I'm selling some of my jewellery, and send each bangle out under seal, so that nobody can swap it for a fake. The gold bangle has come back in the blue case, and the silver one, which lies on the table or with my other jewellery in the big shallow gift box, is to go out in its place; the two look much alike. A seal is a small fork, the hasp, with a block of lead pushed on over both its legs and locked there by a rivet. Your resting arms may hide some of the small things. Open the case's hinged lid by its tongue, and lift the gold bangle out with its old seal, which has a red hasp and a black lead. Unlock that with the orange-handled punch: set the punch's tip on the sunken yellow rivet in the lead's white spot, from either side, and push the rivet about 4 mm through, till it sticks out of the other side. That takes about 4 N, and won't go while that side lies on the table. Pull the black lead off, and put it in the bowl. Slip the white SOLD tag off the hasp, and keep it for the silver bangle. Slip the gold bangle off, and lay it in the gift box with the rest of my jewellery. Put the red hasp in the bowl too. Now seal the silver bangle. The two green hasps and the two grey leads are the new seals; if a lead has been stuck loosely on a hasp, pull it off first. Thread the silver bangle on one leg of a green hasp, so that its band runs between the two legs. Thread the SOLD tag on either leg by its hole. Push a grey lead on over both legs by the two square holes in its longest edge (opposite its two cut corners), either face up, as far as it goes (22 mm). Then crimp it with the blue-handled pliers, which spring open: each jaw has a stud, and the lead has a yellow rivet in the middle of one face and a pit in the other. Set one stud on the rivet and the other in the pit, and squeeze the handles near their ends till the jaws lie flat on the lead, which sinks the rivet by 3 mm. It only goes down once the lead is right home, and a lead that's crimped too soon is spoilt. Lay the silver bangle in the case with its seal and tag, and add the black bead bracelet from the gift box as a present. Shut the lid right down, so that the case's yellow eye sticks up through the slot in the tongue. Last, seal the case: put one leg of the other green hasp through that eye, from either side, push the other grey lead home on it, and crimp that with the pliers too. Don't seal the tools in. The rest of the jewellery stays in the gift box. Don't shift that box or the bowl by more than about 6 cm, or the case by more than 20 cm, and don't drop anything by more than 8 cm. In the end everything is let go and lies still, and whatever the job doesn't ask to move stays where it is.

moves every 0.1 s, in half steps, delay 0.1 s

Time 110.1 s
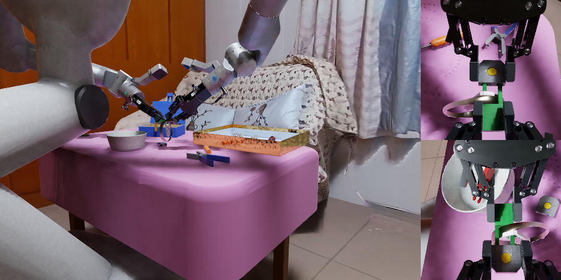C510 R470524468423562515550543575026e537432398 L463525471564543436451457424018e349471491

R486500508
R492496502 L503496495
R499494498 L505494494
R505492494 L505494494
R503494497 L505496494
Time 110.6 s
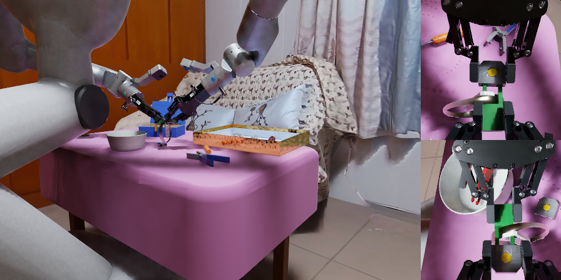C510 R470524468423562515550543575026e537433399 L463525471564543436452457424018e349470491

hold
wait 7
R498500501500500500514
R498500501500500500510
R500500500500500500508
L495504506
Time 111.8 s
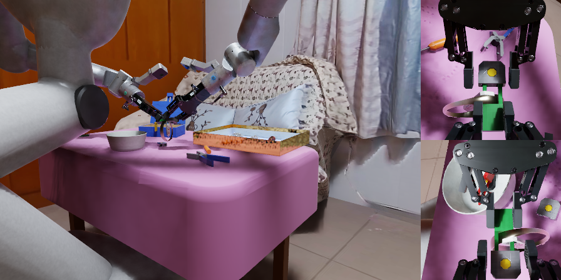C510 R470523468423562515549543576035e537432398 L464524470564542435451457424018e350471491

L495504506
L497504503
R522494491 L497504503
R541486484 L497504505
R553498468507504496500 L497504505
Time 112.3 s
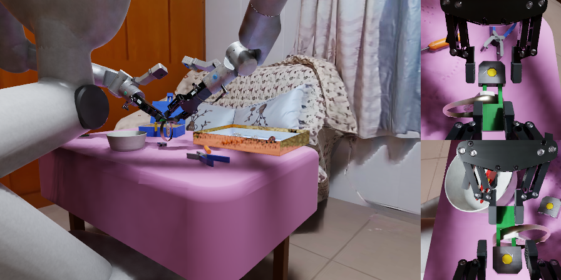C510 R473522466422561514548544576035e537430395 L464524470564542435451457424018e350471491

R553514453513508494500 L497504503
R538518451507508494500 L497502503
R533522449507510494534 L497502503
R534524444513512494534 L497502503
R540532430512512492523 L497504505
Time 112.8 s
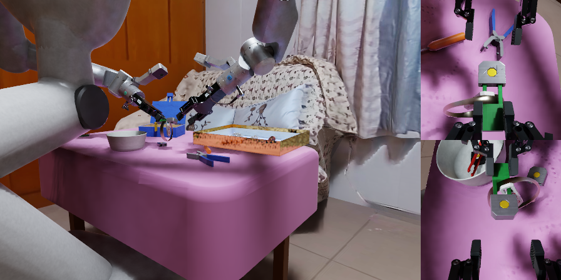C510 R484525456427563529557530577063e537424386 L464524470564542435451457424018e350471491

R522522454505508496506 L495504506
R522522454505508496500 L497504503
R533524449513510494500 L497502503
R542532429510512493500 L499502502
R526522455505508494500 L499502502
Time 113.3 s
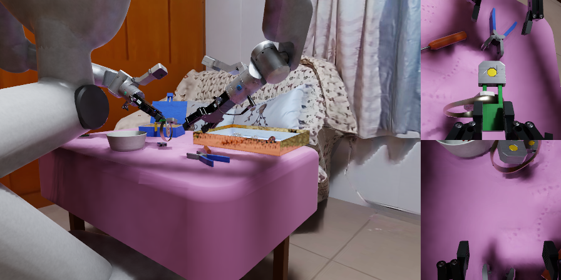C510 R492530444434562543564518574068e536419380 L463524470564542435451457424018e350471491

R524522455505508494500
R533524449513510494500 L499502502
R537532433508512493500
R523522451505508494500
R518518461503506497500
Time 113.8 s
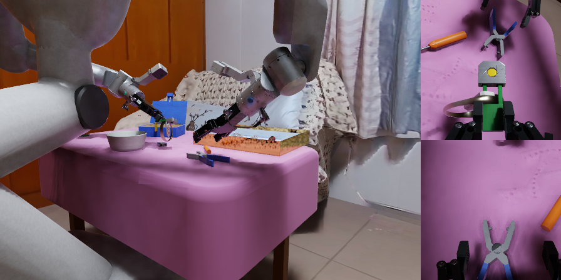C510 R498534434440560553570509570068e535418379 L463524470564542435451457424018e349471491

R519516465505506496500
R516518464505504496500
R512514471503504497500
R512514476501504498500
R508510479
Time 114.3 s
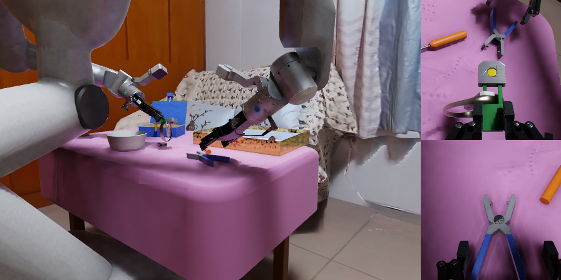C510 R502537428444558559574503567068e535420379 L463524470564542435451457424018e349471491

R506510479501502498500
R508510483
R505510482502502499500
R508508483
R504508484
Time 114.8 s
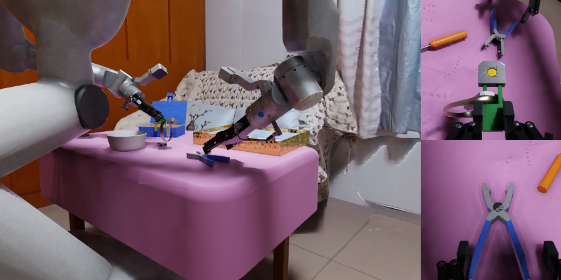C510 R504538425446557562575500566068e535422380 L463524470564542435451457424018e349471491

R502506491
R500504494
R500502494
R500502494
R500502494
R501502496
R501502496
R501502496
R501502496
R501502496
R501502496
R501502496
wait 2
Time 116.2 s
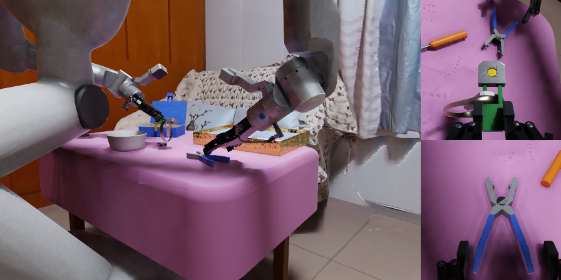C510 R504539425446557561575500566068e535423380 L463524470564542435451457424018e349471491

hold
R498508499
R496514499
R492512500
R494512502
R498514501
R499514502
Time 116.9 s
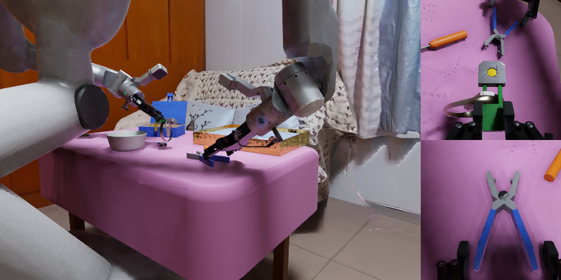C510 R504542424446558561575500566068e535425381 L463524470564542435451457424018e349471491

R499512502
R497506503502502499484
R496500501500502500484
R494498500501500502489
hold
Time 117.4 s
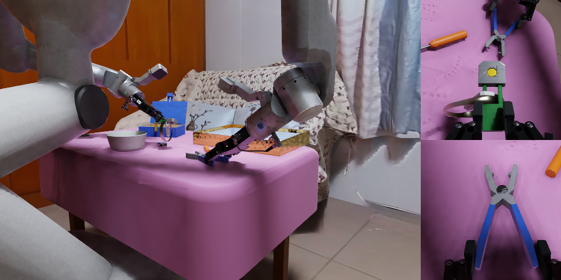C510 R504543424446558562575500566056e535426381 L463524470564542435451457424018e349471491

hold
hold
R499500502500500500507
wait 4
R500472513501496498500 L501490510488494501490
R500444523501492498500 L504480522474486505490
R506454521503494497500 L505486517481490506490
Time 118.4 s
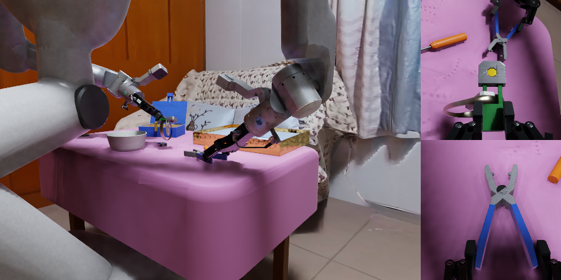C510 R503538426445558560573500568056e535423380 L463522473566538435456450426018e350471491

R509470539504488493500 L505492511485492505490
R505474559503480491500 L508488512480490504490
R510468576509478489500 L505490515480490504490
R507470573509478489500 L505492515479490506490
R507470573507478490500 L505492515479488506490
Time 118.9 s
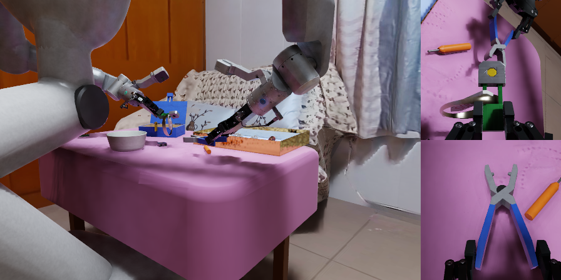C510 R504532438440561552560492579056e536418379 L464520477570530435465436432018e350472490

R506470571507476490500 L505494515478488504490
R506470571507476490500 L503498516478488504490
R503470574507476490500 L503500516479488506490
R503470574507478490500 L504500513479490506490
R503470574507476490500 L505500515478490504490
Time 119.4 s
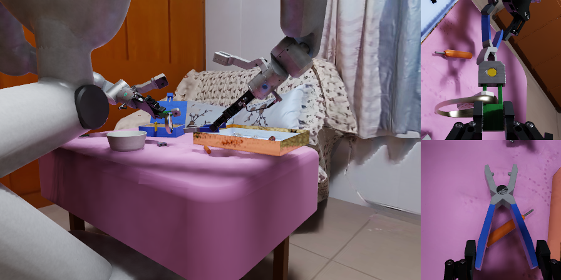C510 R505525456435565540538483591056e536420383 L464519483576521438476421444018e351473488

R503470574507476490500 L505500515478488504490
R507472575507478490500 L503502516479488506490
R507472573507476490500 L502504514479490506490
R507470573507476490500 L505504515479488506490
R505470574507478490500 L504504513478488504490
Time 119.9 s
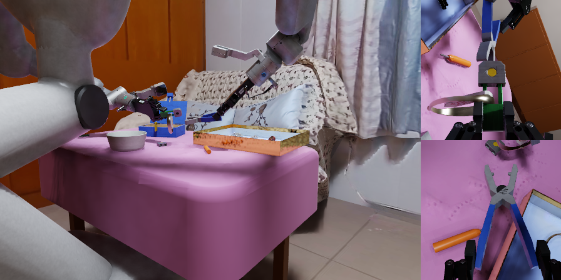C510 R506519471434569529518477596056e538425390 L465520487580515443486411457018e352474487

R505474567507480490500 L503504512480490504490
R505476559506482492500e499528538 L503502510483492505490
R504480549504484493500e498526534 L505502509487492504490
R501488537505490494500 L504502507490494503490
R500490529503492497500 L503502503490496503490
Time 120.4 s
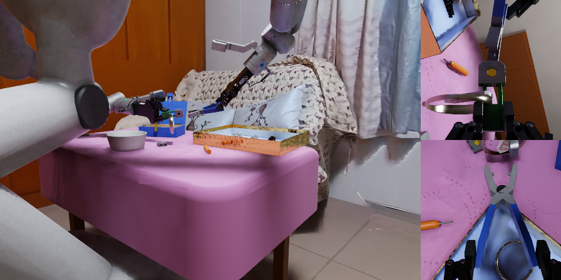C510 R506514484435573522501472596056e538430399 L465521490584511447492406468018e353475485

R503490524501492498500 L503500503492496500490
R495494518501494498500
R492496515 L503498497e498496507
R489498512502498499500 L503498497e498496507
R487498512502496499500
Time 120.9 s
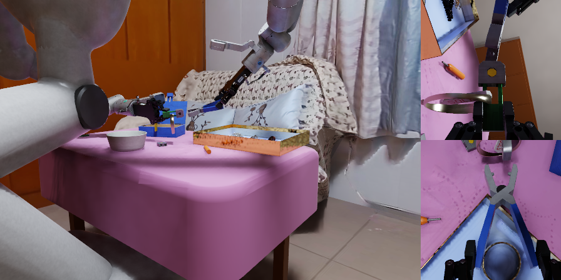C510 R506513488436574519496472596056e538431403 L465521490585509448493404472018e354476485

R487496512
R491496511501496498500
R495498506
R497498503
hold
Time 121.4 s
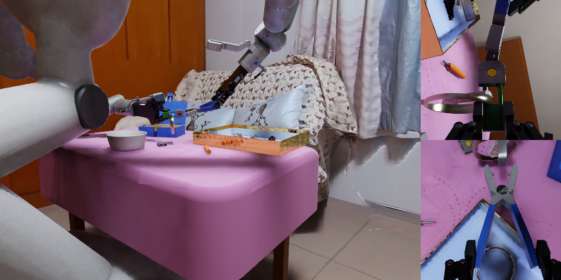C510 R504513489436575518494471596056e538432405 L465521491585509448493404472018e354475486

hold
hold
hold
hold
hold
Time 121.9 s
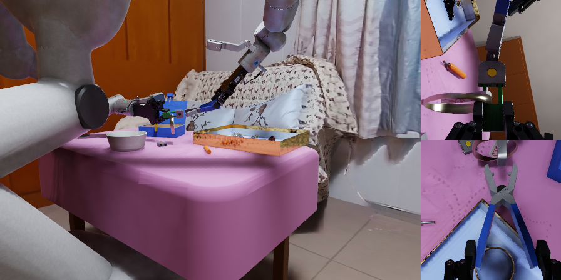C510 R504513490436575519494471595056e538432405 L465521491585509448493404472018e354475486

hold
hold
hold
hold
hold
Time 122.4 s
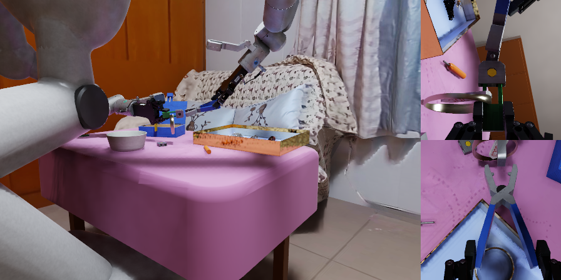C510 R504513490436575519494471595056e538432405 L465521491585509448493404472018e354475486

hold
hold
hold
hold
hold
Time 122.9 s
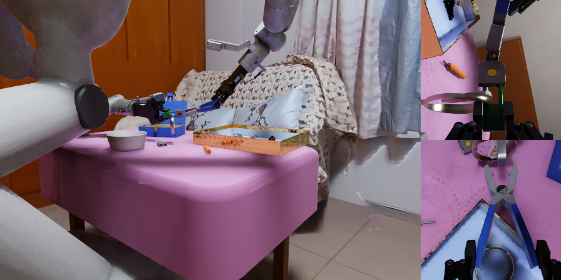C510 R504513490436575519494471595056e538432405 L465521491585509448493404472018e354475486

hold
R493498498501504502500
R486498494501506502500
R485502492
R486504496
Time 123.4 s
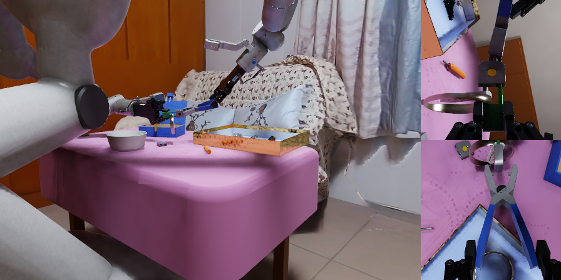C510 R501512489436574520496470595056e538431403 L465521491585509448493404472018e354475486

R489506497
R489506497
R487508498
R487506498
R491506497
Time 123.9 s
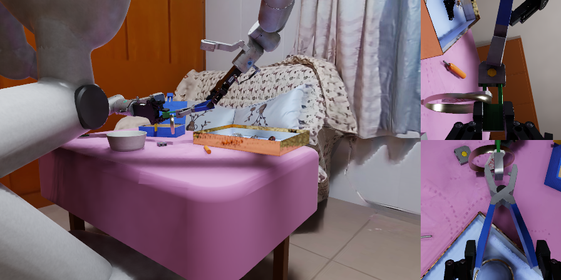C510 R498513490436574521496470595056e538432403 L465521491585509448493404472018e354475486

R497504497
R499504496
R499504498
R499502498
hold
R499504498
R499504498
R499502498
R499502498
R499502498
R501502498
R501502498
R499502498
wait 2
R501504496
R501504496
R501502496
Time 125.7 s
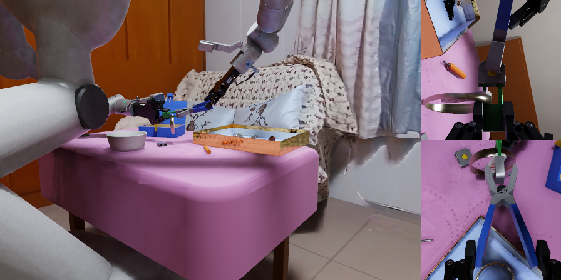C510 R498513489436574520496471596056e538432403 L465521491585509448493404472018e354475486

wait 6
R500502500500500500490
hold
R500500500500500500460
R500500500500500500460
R500500500500500500461
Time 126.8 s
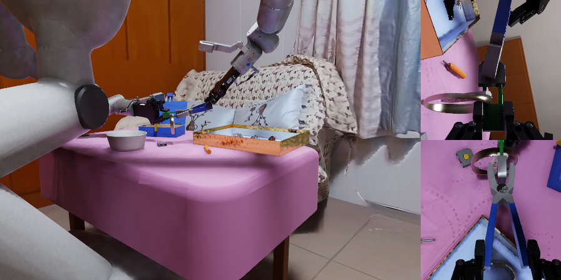C510 R498514489436574520496471596020e538432403 L465521490585509448493404471018e354475486

R500500500500500500477
R500500500500500500483
R500500500500500500483
R500500500500500500483
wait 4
L500498500500500500515
L500498500500500500515
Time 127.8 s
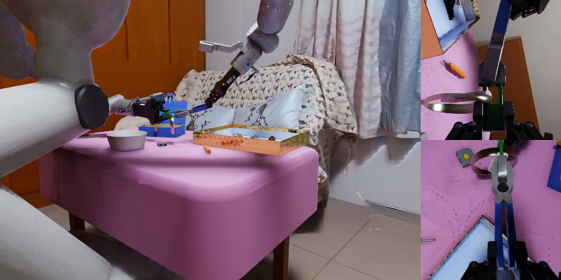C510 R498514489436574520496471596018e538432403 L465521491585509448493404471024e354475486

L500500500500500500513
hold
hold
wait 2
L499500498518502503500
L499500496535504504500
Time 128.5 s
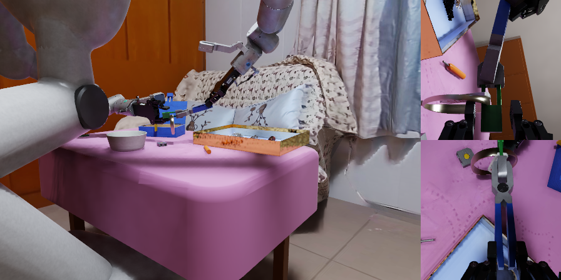C510 R498514489436574520496471596018e538432403 L466522490585513448494406467032e352475486

L499496496538506503500
L499498496537506504500
L499496496537504504500
L499496496539504505500
L498498494539504505500
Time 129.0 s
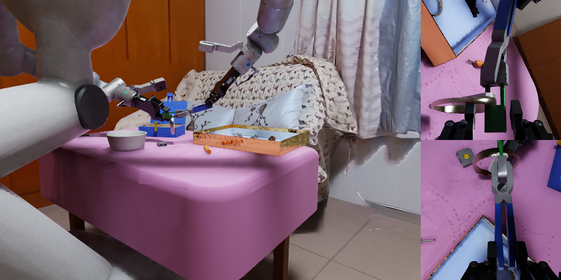C510 R498514489436574520496471596018e538432403 L466522490581535454496424436032e346473487

L498496494537504506500
L498498492538504508500
L498498492538504508500
L498498492535502506500
L498500492536502508500
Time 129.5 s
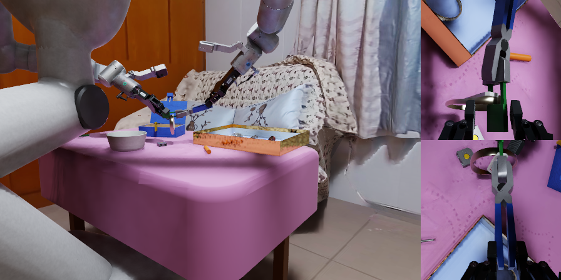C510 R498514489436574520496471596018e538432403 L466522490578555468499451413032e341471487

L499500490536502510500
L500498492538502508500
L500498492538500508500
L499502490536500508500e502512485
L500500487534500509500
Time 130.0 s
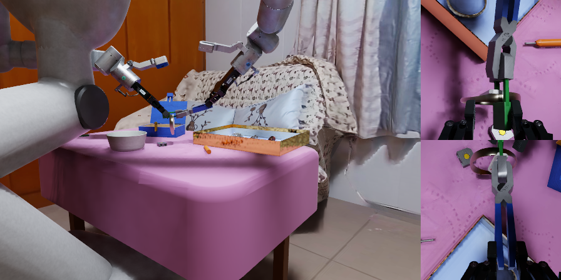C510 R498514489436574520496471596018e538432403 L465523491572569491502485401032e340472486

L502498487534500509500
L505496488536500508500
L505498488536498508500
L504498486534498509500
L502500487534498509500
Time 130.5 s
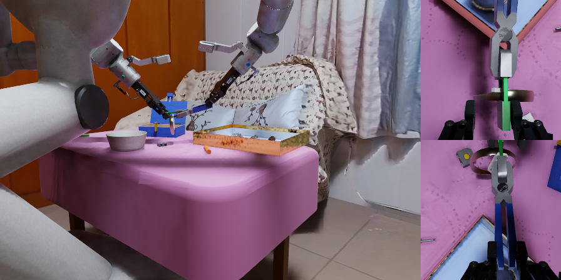C510 R498514489436574520496471596018e538432403 L465523491565574518505520402032e343475483

L505498488520498503468
L504500484502500499468
L501498496500500500481
L501496498500500500495
L501496498500500500495
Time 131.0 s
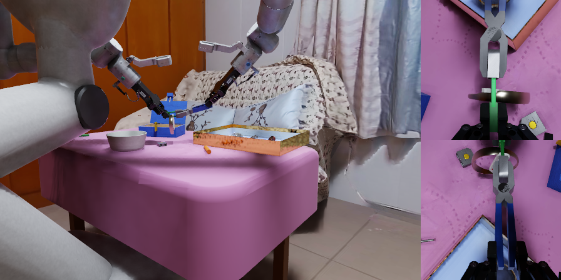C510 R498514489436574520496471596017e538432403 L465523490563574525506528404006e345477480

L502496499500500500495
L502498499
L503498497
L503496497
L502496499
L502498499
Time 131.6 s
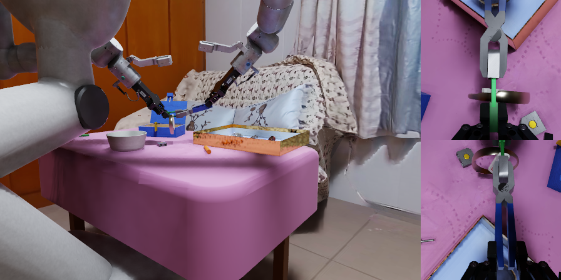C510 R498514489436574520496471596017e538432403 L465523490563574525506528404007e345477480

hold
hold
L502498499
L502498499
L502498499
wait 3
R501500502500500500536
R501500502500500500536
R500500500500500500529
R500500500502500499508
hold
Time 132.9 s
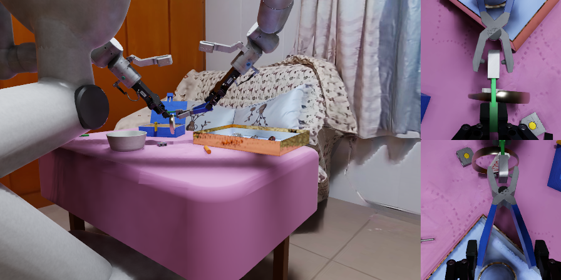C510 R498514489437574521496470595055e538432403 L465523490563573525506528404007e345477480

hold
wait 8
R521492500
R543486498
R523472481495504512500
R487460462492506523500
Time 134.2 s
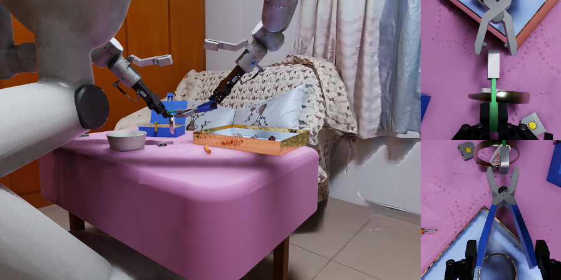C510 R502510487433572521498471596055e538431401 L465523490563574525506528404007e345476481

R482474466494504516500
R478506461493506512500 L490486522499504498494
R465526452489510514500 L478474546498506499494e471460550
R460538441486510515500 L471468571500504500495e467450558
R477522463490506509500 L483480549
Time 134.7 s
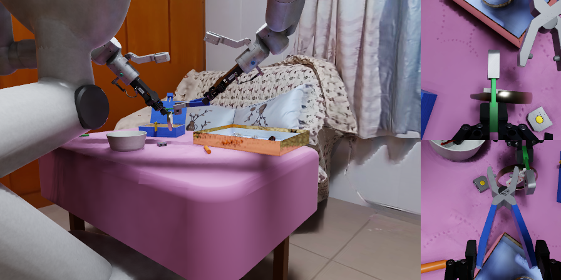C510 R494511477425563521509478597055e538429395 L462519496564574521502525403007e341472486

R482530468492506507500 L482482545502504499494
R475544466490510509500 L475478549498506501494
R469556451486510510500 L469470572501504502494
R480534468491506505500 L483478547
R481536472491506505500 L479484548500504500494
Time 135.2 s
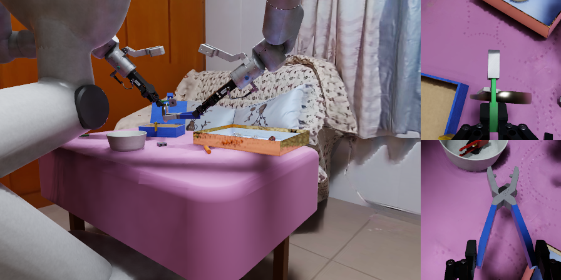C510 R489520468423560521516486598055e537430393 L458513507565574518498525403007e335462494

R478550469491510505500 L472484552496508501494
R472562456487512506500 L464480575499506502495
R481538470491506505500 L477484550
R484542473490506503500 L473492552501504502494
R484554473490512503500 L468498555496512501494
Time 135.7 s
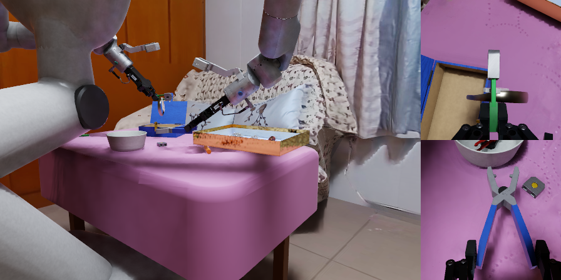C510 R485530462423559524525493597055e536433393 L452510516566574509490520403007e330454499

R479564463487512504500 L461498578499510502495
R486552475492506502500 L460508576499508502495
R493540492 L461518572499508502494
R498532499 L462526568499508504494
R499518498498500501515 L467528564499508504494
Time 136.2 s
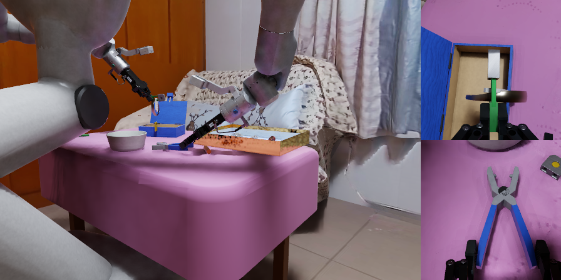C510 R482542458423559526530498595055e535438394 L443512533566575500480517404007e329447502

R499508496498500501515 L475530555499508502495
R499504498498500501509 L479526544
L483522534501504502495
L487518527
L492510517
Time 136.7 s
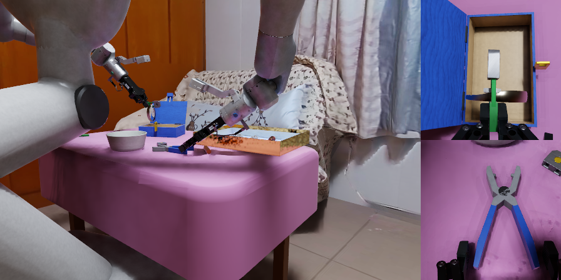C510 R482543458423559525530499595068e535439395 L438518543565576496474516405007e331446504

L495504506
R499492498
R499484498
R502482499
R502484501
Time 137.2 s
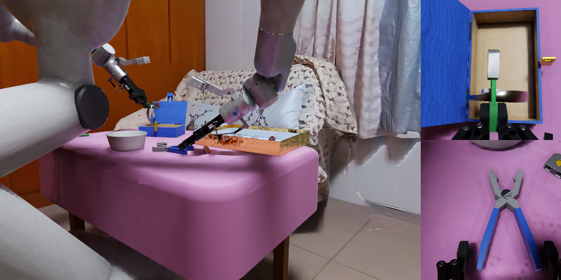C510 R482541457423558525530500595068e535438394 L438519543565576496474516405007e332446504

R503484503
R501484504
R501484504
R502490501
R502496501
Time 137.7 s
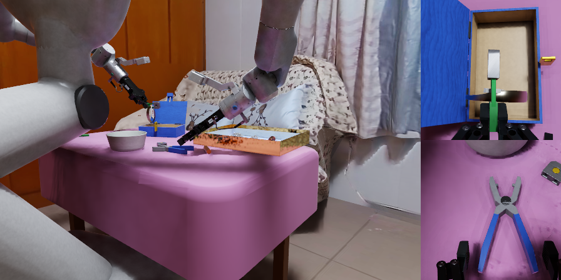C510 R482538457423559525530500595068e536436393 L438519543564576496474516405007e332446504

hold
hold
hold
hold
hold
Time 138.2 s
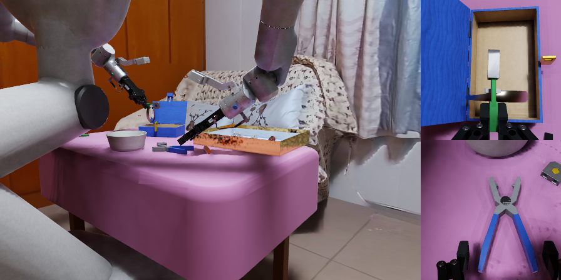C510 R482538457423558525530499595068e536436393 L438519543564576496474516405007e332446504

hold
hold
hold
hold
hold
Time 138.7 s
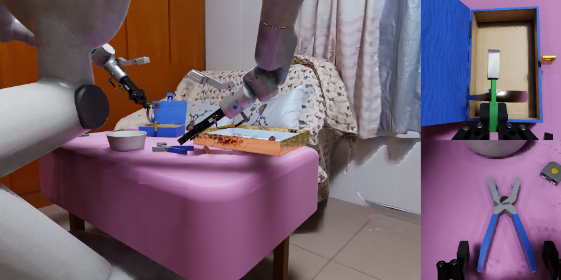C510 R482538457423559525530499595068e536436393 L438519543564576496474516405007e332446504

hold
hold
hold
hold
hold
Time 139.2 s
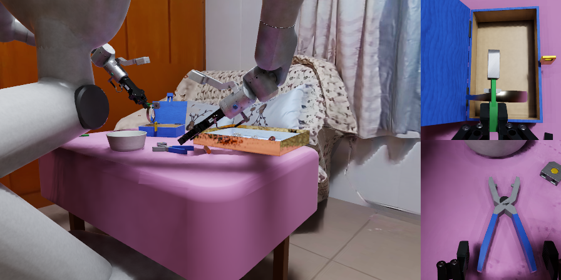C510 R482538457423559525530499595068e536436393 L438519543564576496474516405007e332446504

hold
hold
hold
hold
hold
hold
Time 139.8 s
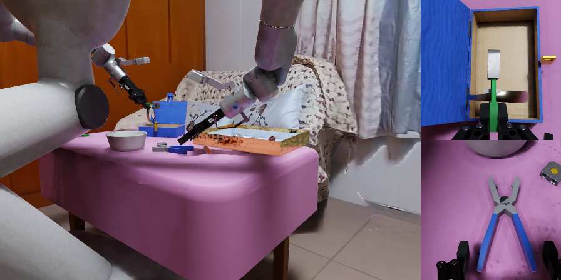C510 R482538457423559525530499595068e536436393 L438519543564576496474516405007e331447504

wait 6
L493518504504500499494
L486536508508500498494
L482546503506498498494
L486544502506498498494
L492538500
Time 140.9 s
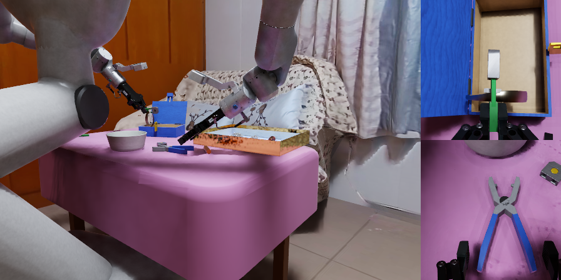C510 R482538457423559525530499595068e536436393 L436526545566575501475523406007e331448503

L497534497
L511526495
L519520492501500502494
L527512492503500503494
L531506491
